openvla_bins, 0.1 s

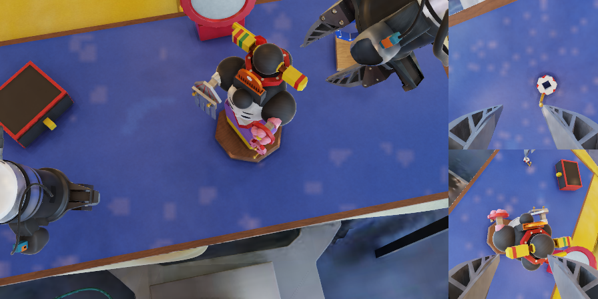R 127 -113 590, -52 21 83, -58 -80 -16, 46. L -234 76 781, 23 14 96, -97 -1 24, 39. Camera 1036, 0 -34 -94

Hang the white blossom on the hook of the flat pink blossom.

128 128 128 128 128 128 145 125 130 130 132 123 136 120
